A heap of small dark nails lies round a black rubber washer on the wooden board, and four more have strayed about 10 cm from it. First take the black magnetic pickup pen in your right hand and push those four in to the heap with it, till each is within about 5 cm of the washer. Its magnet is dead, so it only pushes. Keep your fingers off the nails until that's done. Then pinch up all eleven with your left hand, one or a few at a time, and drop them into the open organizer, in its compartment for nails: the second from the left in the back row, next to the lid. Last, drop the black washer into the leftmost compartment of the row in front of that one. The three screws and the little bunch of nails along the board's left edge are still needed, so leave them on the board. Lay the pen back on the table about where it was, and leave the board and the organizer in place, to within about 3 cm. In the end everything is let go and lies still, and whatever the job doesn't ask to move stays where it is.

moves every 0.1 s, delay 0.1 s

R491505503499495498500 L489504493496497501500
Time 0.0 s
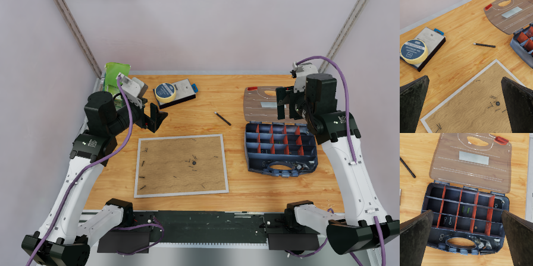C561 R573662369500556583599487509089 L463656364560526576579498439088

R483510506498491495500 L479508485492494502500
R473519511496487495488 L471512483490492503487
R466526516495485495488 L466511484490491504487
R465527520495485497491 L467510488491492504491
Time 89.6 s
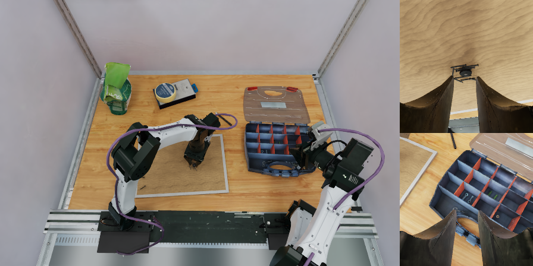C561 R576686341455539580587500549030 L490737347501600502593500462026

L496509497
L496508498
L496507498
L496507497
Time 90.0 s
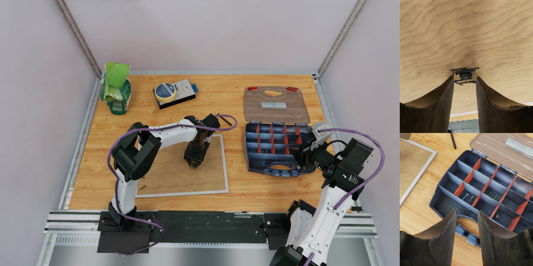C561 R576686341455539580587500549030 L490738346501600502593500462026

L496507498
L496507498
L496507497
L496507498
L496507498
L496507498
L496507498500500501495
L496507498500500501495
L497507497500500501492
L498507497499500500492
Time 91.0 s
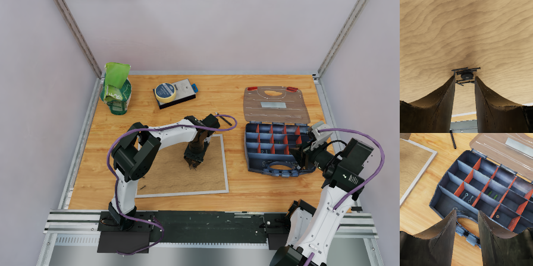C561 R576686341455539580587500549030 L490738346500600503592501462022

L498507497499499500492
L499507497499499500492
L498506497499499500494
L498506497500499500494
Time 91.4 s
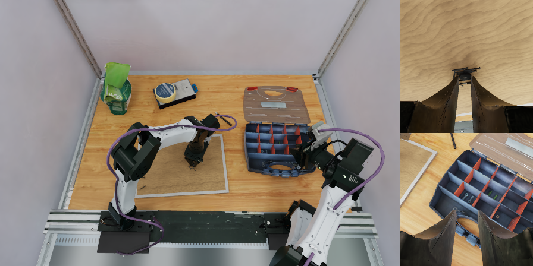C561 R576686341455539580587500549030 L490738346500600502592501461013

L498506497500499501495
L497506497500499501495
L497506497500499501506
L498506497
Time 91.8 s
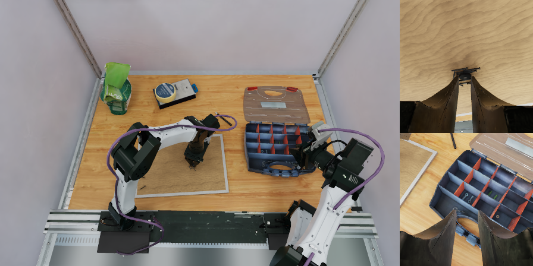C561 R576686341455539580587500549030 L490738346501600502592500461013

L497506497
L497506497
L497506497
L498506497
L498506497
L497506497
L493493493498499502500
L489479489496499504500
L487472494496498504500
L486465501497497504500
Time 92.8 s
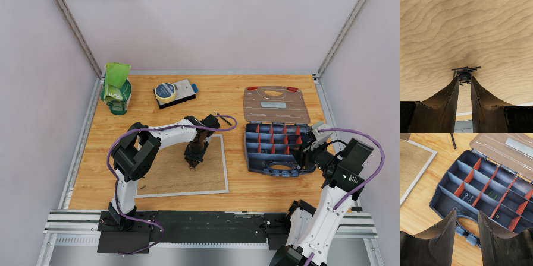C561 R576686341455539580587500549030 L489738345499600501592501461013

L490471516498497502500
L493480527499497501500
L497494533502497498500
L501506531503498497500
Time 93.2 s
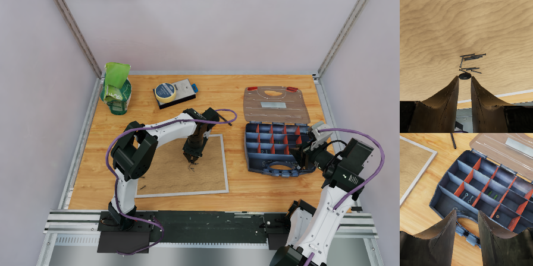C561 R576686341455539580587500549030 L488732350498600500593502463013

L505512525504500496500
L508506520505500496500
L506506515504500496500
L502507510503499498500
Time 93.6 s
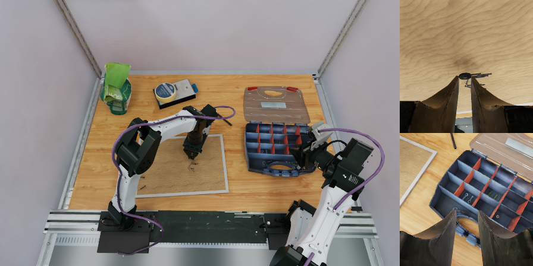C561 R576686341455539580587500549030 L488736354499600501593501463013

L499508508
L497511505
L495513503
L495512503
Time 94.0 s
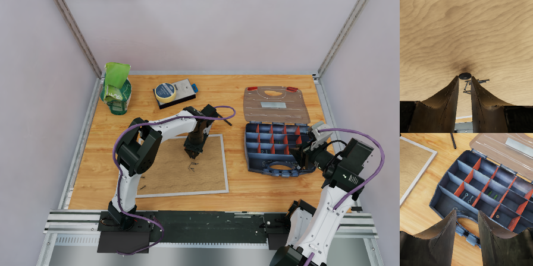C561 R576686341455539580587500549030 L489737355500600502593501462013

L498509502
L500506500500500500500
L502506498500501500500
L503506498
L502506498
L501506500
L501506500
L501506500
L501506500
L501506499
L501505500
L501505500
L501505500500500500514
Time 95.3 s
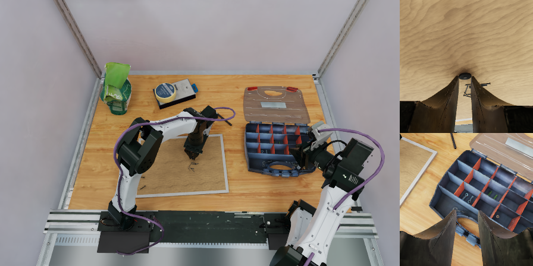C561 R576686341455539580587500549030 L489738355500600502593501462013

L501505500500500500507
L501505499
L501505499
L500504499
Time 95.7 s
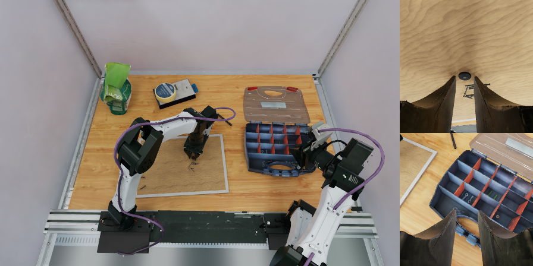C561 R576686341455539580587500549030 L489739355500600502592501462020

L500504499
L500504499
L496484494498499502500
L492464489497499503500
L488462484497493505505
L486461483499488505505
L495468491505482500513
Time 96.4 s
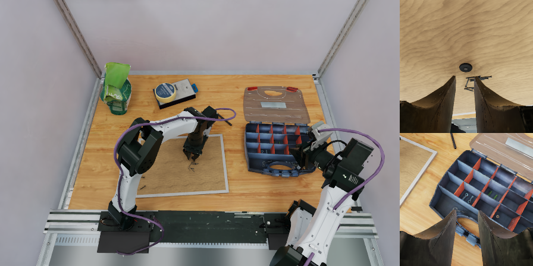C561 R576686341455539580587500549030 L488737352497600498593502462023

L503474499510479496509
L503481501509483497506
L502488501508484498509
L500492500506485499508
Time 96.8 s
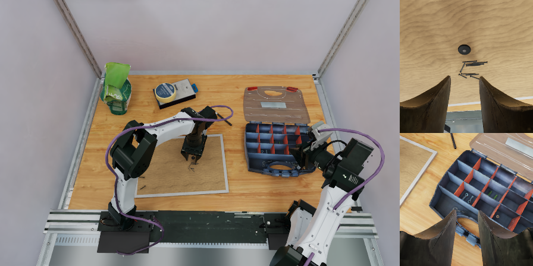C561 R576686341455539580587500549030 L488733350498600501597502476034

L497493497505486499506
L498490498505487499500
L500489499505492498500
L502489500503496498500
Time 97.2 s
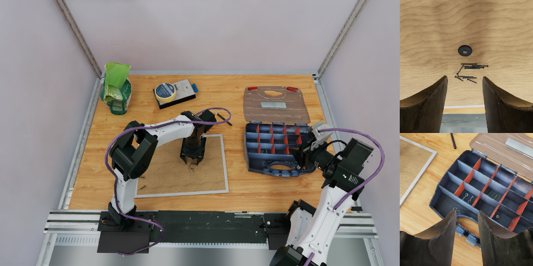C561 R576686341455539580587500549030 L488736348498600501599502486041

L501490499501499498500
L501489500
L500489500
L500489501
L500489501
L500489501
L500489501
L500489501
L500489501
L500489501
L499490501
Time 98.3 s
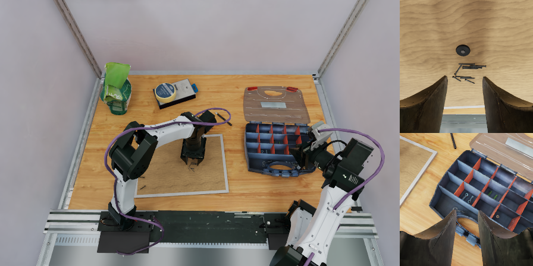C561 R576686341455539580587500549030 L489735348499600502599502487041

L499492500
L500496500
hold
hold
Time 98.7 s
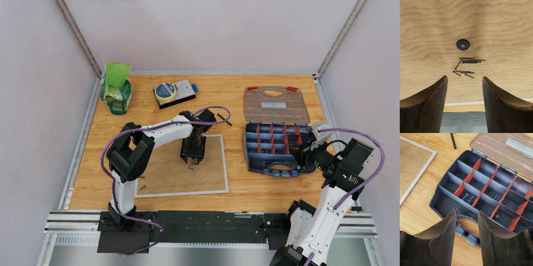C561 R576686341455539580587500549030 L489733348500600503599501487041

hold
L495503504500502500495
L490506508500504500495
L490510508500508500492
L489513507500511500492
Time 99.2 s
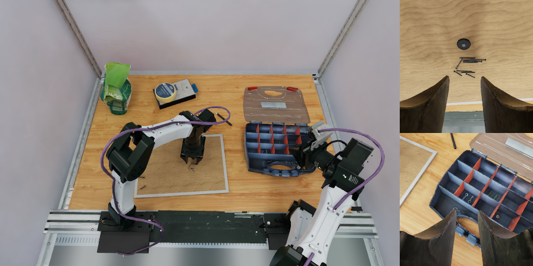C561 R576686341455539580587500549030 L488733348500600502599501485036

L495513502500511500492
L499512496500510500493
L501511496500507500500
L501513497500505500500
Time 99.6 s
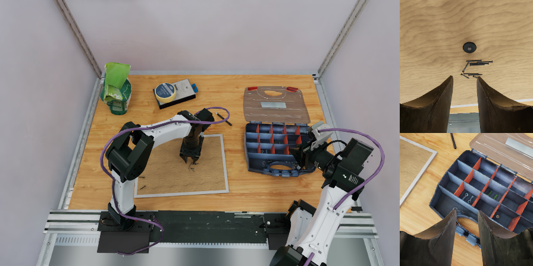C561 R576686341455539580587500549030 L486734348500600502598501478026

L500515498500504500500
L500517498500504500500
L499517498499503501500
L498517496499503501500
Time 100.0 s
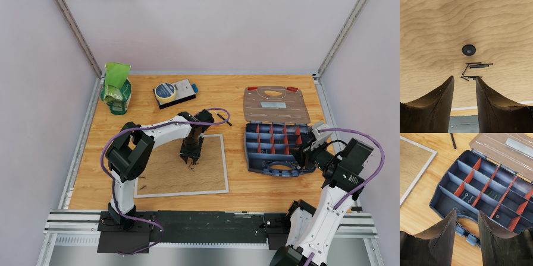C561 R576686341455539580587500549030 L486735348500600503597500477025

L497518495499503501500
L496519494499503501500
L497516495499503501500
L499513497499503501500
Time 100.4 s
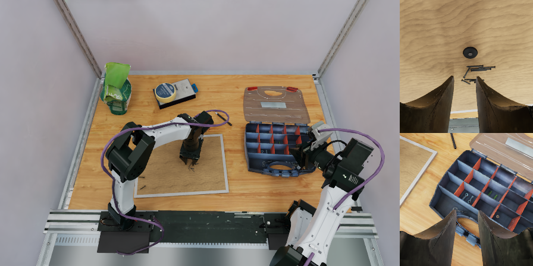C561 R576686341455539580587500549030 L486737348500600503597501477025

L500511499
L500511498
L499511498
L499511498
L499511498
L499511498
L499511498
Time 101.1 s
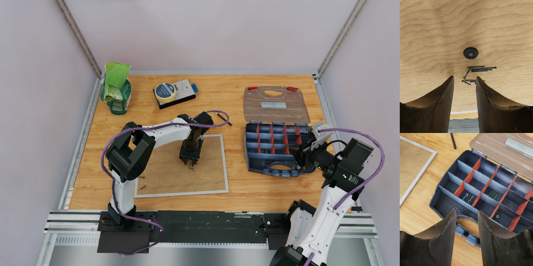C561 R576686341455539580587500549030 L486737348500600503597501477025

L499510498
L499509497
L499507498
L499505498
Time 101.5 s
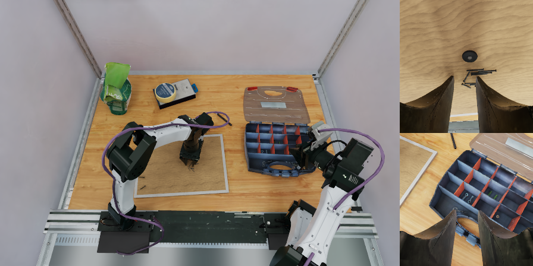C561 R576686341455539580587500549030 L486739348500600503597500475025

L499506498
L499505498
L499505498
L499505498
L499506498
L499505498
L499505498
L499505498
L499505498
L499505498
L499505498
L499505498499500501495
L499505498499500501495
L498505498499500501492
L497505498499500501492
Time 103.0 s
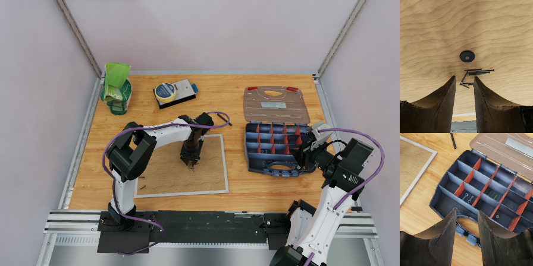C561 R576686341455539580587500549030 L486739347501600503597499474020

L497505498499500501492
L495505499499500502493
L494505499500500503494
L494505499500499503495
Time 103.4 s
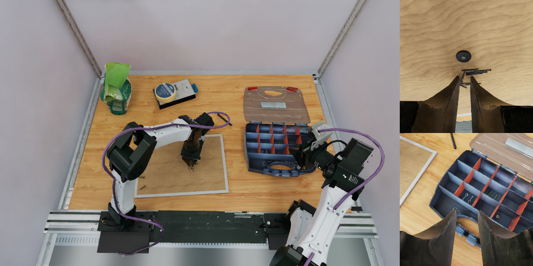C561 R576686341455539580587500549030 L487739347503600502596498474010

L493505499500499503495
L492505500500499503495
L491505500500499504500
L491505500500499504500
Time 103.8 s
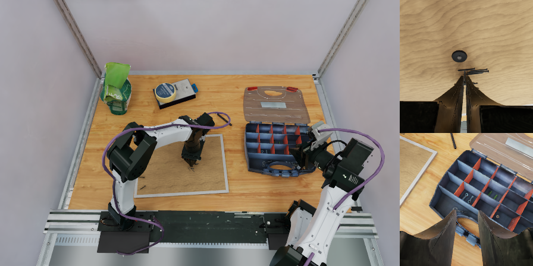C561 R576686341455539580587500549030 L488739347504600502596497473001

L491505500500499504500
L491505500500499504500
L490505500500499504506
L490505500500499504500
L490505500500499504500
L491505500500499504500
L491505500500499504500
L491505500500499504500
L491505500500499504500
L491505500500499504500
L489486501502500505500
L488467501504502507500
L503455509510504502500
L519444519516507496500
L535445530521507489500
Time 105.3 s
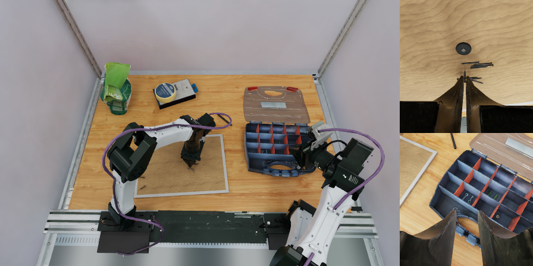C561 R576686341455539580587500549030 L488736346500600503596501471002

L540451535523506485500
L535462533520504487500
L538468533520505487500
L544468535520507487500
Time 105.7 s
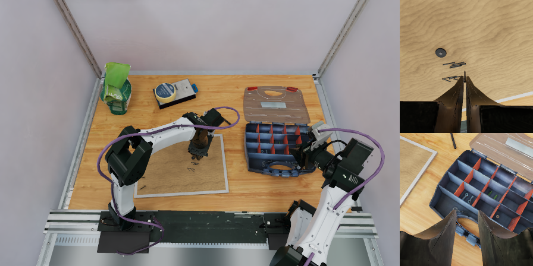C561 R576686341455539580587500549030 L497728351510598515593497463002

L544469534520507487500
L546468534520507487500
L545470534520507487500
L544470533519507488500
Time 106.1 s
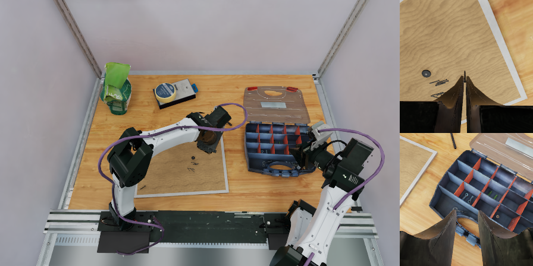C561 R576686341455539580587500549030 L508724356521594526589493454002

L547467534520507487500
L549464535521507486500
L547463535521507486500
L549462534521508484500
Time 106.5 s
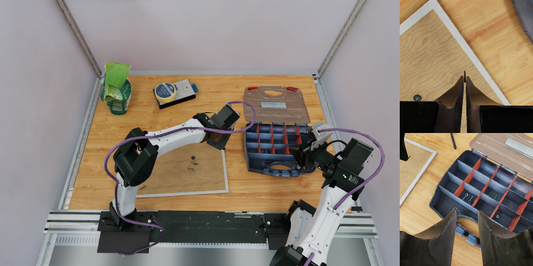C561 R576686341455539580587500549030 L520721361532588535583492445002

L551460533520508483500
L549460531519508483500
L552457531519509483500
L554456530520510482500
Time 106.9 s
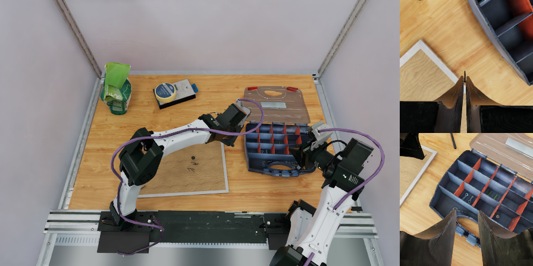C561 R576686341455539580587500549030 L531718366543580542577492437002

L552455528519509482500
L553454528520509482500
L554452528520510481500
L552451529520509481500
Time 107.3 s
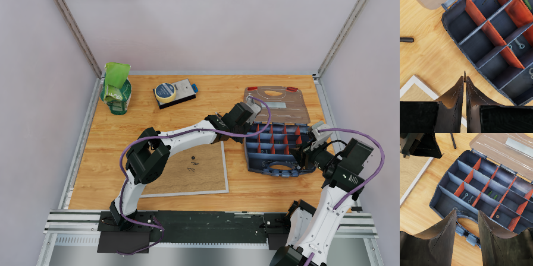C561 R576686341455539580587500549030 L543715371554570547570494429002

L552450529520510481500
L553449529521510480500
L550448527520510481500
L542464523515506485500
